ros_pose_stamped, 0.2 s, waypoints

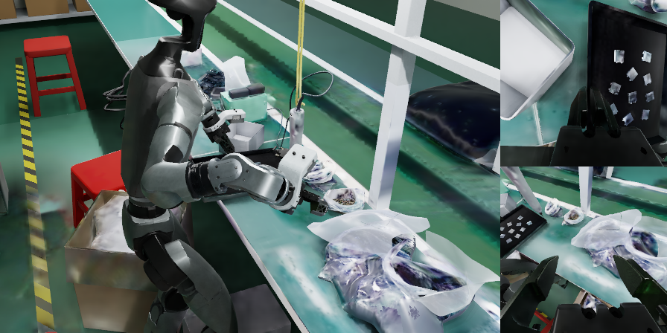R 172 -343 191, 67 42 -61, 49 -87 -5, 82. L 191 145 38, 44 -23 -87, -11 -97 21, 5. Camera -209 -1061 746, 30 80 -51, 93 -36 0
right_pose: {position: {x: 0.1719, y: -0.3431, z: 0.1914}, orientation: {x: -0.871, y: -0.219, z: -0.419, w: 0.134}}
right_gripper: {position: 0.0818}
left_pose: {position: {x: 0.1911, y: 0.1451, z: 0.0376}, orientation: {x: 0.966, y: -0.028, z: 0.230, w: 0.113}}
left_gripper: {position: 0.0048}

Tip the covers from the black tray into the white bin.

left_pose: {position: {x: 0.1974, y: 0.1872, z: 0.0935}, orientation: {x: 0.951, y: -0.099, z: 0.250, w: 0.152}}
left_gripper: {position: 0.0000}
